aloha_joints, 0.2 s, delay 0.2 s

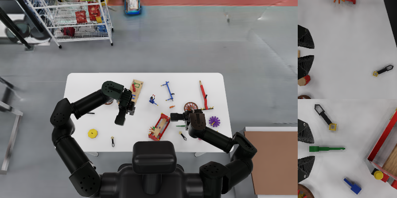R joints -38 -52 66 -118 31 60 80, 370 -236 29, 1 0 -100, 100 1 1, 26. L joints -88 42 -95 -95 -20 -51 -76, 412 146 154, 2 3 -100, 26 96 4, 14. Camera 29 1 1346, 37 1 -93, 1 -100 -1
[-1.532, 0.730, -1.665, -1.651, -0.342, -0.883, -1.328, 0.15, -0.669, -0.905, 1.149, -2.067, 0.539, 1.041, 1.388, 0.28]

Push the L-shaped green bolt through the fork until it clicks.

[-1.532, 0.730, -1.665, -1.651, -0.342, -0.883, -1.328, 0.16, -0.670, -0.896, 1.156, -2.052, 0.538, 1.038, 1.391, 0.00]
